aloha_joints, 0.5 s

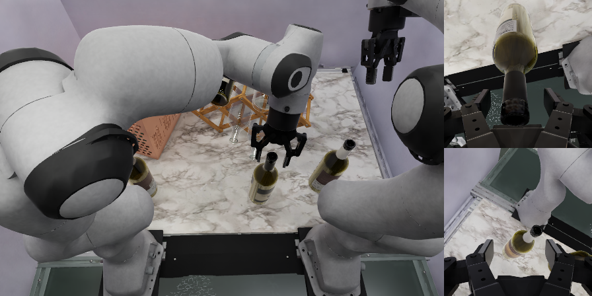R joints -22 -9 16 -110 -6 62 96, 327 -366 418, -65 -5 -76, -40 87 29, 60. L joints 19 -4 -74 -122 -22 98 -77, 178 -106 270, -45 12 -89, -26 -97 0, 60. Camera -165 40 935, 50 -2 -87, -2 -100 1
[0.330, -0.078, -1.300, -2.132, -0.385, 1.714, -1.345, 0.71, -0.385, -0.155, 0.275, -1.926, -0.102, 1.079, 1.681, 0.70]

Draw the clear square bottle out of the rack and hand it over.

[0.346, -0.128, -1.242, -1.982, -0.346, 1.609, -1.314, 1.00, -0.384, -0.155, 0.275, -1.926, -0.102, 1.079, 1.681, 0.71]
